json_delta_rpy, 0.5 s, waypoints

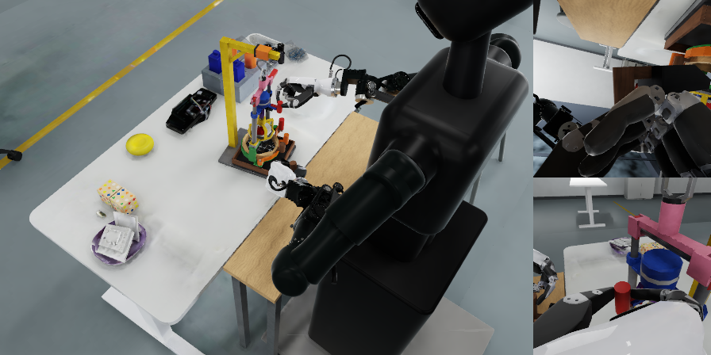R 452 -8 254, 24 95 -22, 97 -24 2, 15, tips -15 126 190, -16 169 200, -26 128 150, -48 134 143, -69 139 137. L 317 87 164, 19 -95 -24, 95 24 -20, 19, tips 57 137 190, 60 179 201, 60 135 146, 80 139 136, 101 145 128. Camera -145 775 1143, 40 -48 -78, -77 -64 0

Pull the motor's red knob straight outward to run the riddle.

{"right": {"position": {"x": -9.2, "y": -1.4, "z": -4.5}, "rotation": {"roll": -0.1, "pitch": 0.1, "yaw": 0.1}, "grip": 0.00, "thumb": {"thumb_x": 0.0, "thumb_y": -0.1, "thumb_z": 0.0}, "index": {"index_x": 0.0, "index_y": 0.1, "index_z": 0.0}}, "left": {"rotation": {"roll": 0.1, "pitch": 0.0, "yaw": 0.0}, "grip": 0.00, "thumb": {"thumb_x": 0.0, "thumb_y": -0.1, "thumb_z": 0.0}}}
